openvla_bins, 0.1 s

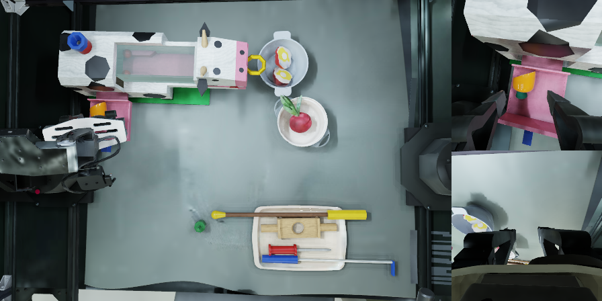R 317 -338 711, -15 52 84, 99 11 11, 27. L -284 -73 754, -16 -35 92, 98 -13 12, 54. Camera 859, -5 -3 -100

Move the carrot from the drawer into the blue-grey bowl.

128 128 128 128 128 128 113 127 126 134 128 128 128 224
